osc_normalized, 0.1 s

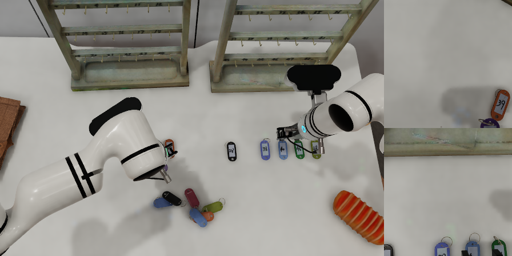R 435 -265 72, 20 0 -98, 3 -100 0, 31. L 376 38 75, 21 -3 -98, 52 -84 14, 21. Camera 151 3 866, 36 -5 -93, -2 -100 4

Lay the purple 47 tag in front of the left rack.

[0.000, 0.000, 0.000, 0.000, 0.000, 0.000, 0.02, 0.047, -0.063, -0.010, 0.004, -0.034, -0.109, 0.49]
